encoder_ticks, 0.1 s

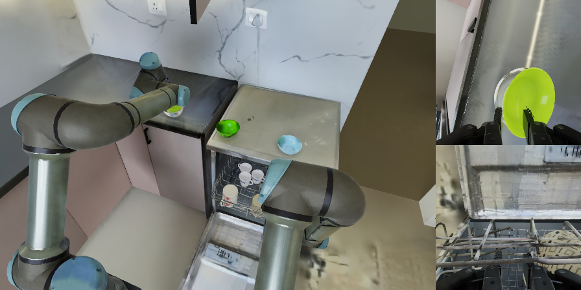R joints 96 -37 111 -187 -93 6, 620 -124 -871, 38 0 -93, 0 100 0, 26. L joints 93 -56 74 -134 -86 81, 805 500 -510, 42 10 -90, 87 22 43, 27. Camera -83 -106 199, 68 26 -69, 36 -93 0
3136,1629,3313,-79,993,2116,26,3103,1413,2891,526,1072,2964,27

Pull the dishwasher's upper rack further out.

3138,1620,3344,-100,992,2118,26,3103,1413,2891,526,1072,2964,26
